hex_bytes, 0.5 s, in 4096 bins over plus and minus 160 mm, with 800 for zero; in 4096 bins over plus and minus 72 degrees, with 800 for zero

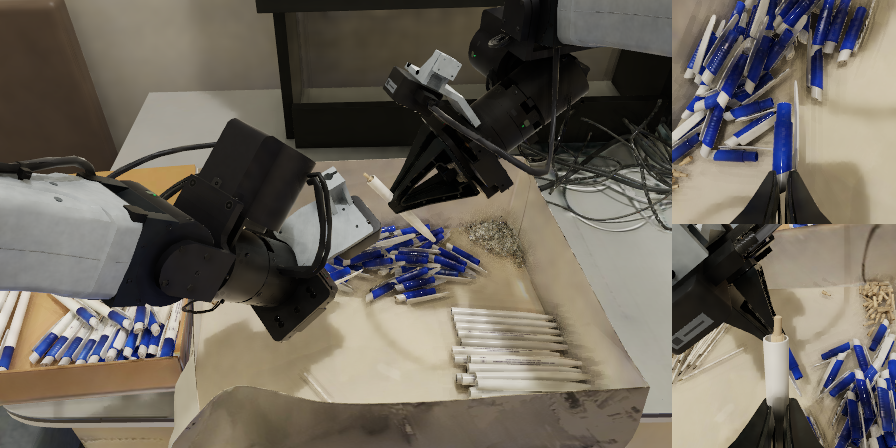R 52 355 429, -79 54 -28, -23 17 96, 8. L -38 430 388, 35 76 55, 57 29 -77, 7. Camera 492, -2 67 74, 100 3 0

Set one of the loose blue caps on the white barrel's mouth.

8467CF8F283176E773FFF82F7666498AD78DABBFFF
